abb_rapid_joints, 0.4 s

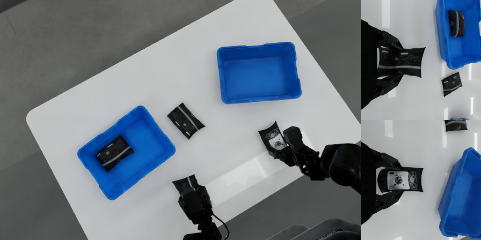R joints 34 -31 -2 -128 -60 58 -38, 244 -268 21, 41 0 -91, -1 -100 0, 63. L joints 35 6 -12 -131 21 62 28, 247 129 28, 46 -3 -89, -1 -100 2, 70. Camera 365 109 1167, 13 -7 -99, -48 -87 0
T_ROB_R: MoveAbsJ [34.3,-30.7,-1.5,-127.6,-59.7,57.9,-38.1], vmax, fine, tool0;
T_ROB_R: g_MoveTo 63.1;
T_ROB_L: MoveAbsJ [34.7,6.1,-11.9,-131.4,20.8,62.2,28.1], vmax, fine, tool0;
T_ROB_L: g_MoveTo 69.9;

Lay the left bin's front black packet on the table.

T_ROB_R: MoveAbsJ [33.9,-30.8,-0.4,-126.2,-58.1,56.5,-37.0], vmax, fine, tool0;
T_ROB_R: g_MoveTo 22.8;
T_ROB_L: MoveAbsJ [30.8,7.5,-12.0,-128.1,28.2,64.6,34.5], vmax, fine, tool0;
T_ROB_L: g_MoveTo 29.8;
